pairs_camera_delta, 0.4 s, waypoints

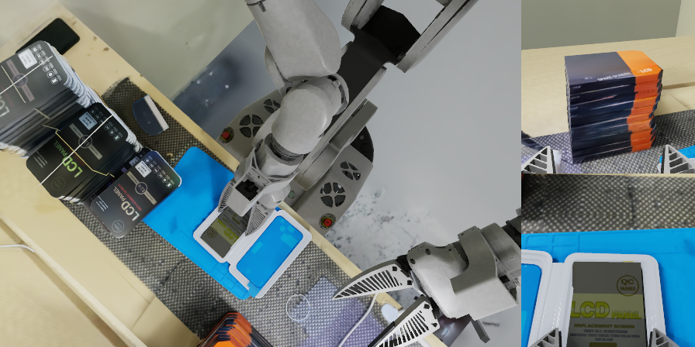R -52 96 671, -37 57 73, -76 -64 11, 66. L 152 228 490, -75 56 33, -55 -82 14, 82. Base. Camera 702, 0 -17 -99

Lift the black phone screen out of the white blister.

R: position x=+0 y=-4 z=+0 rotation rx=+0.4 ry=+0.0 rz=-0.1 grip=-1 | L: rotation rx=+0.0 ry=+0.0 rz=-0.1 grip=+2 | base forward=+0 left=+0 turn_left=+0.0
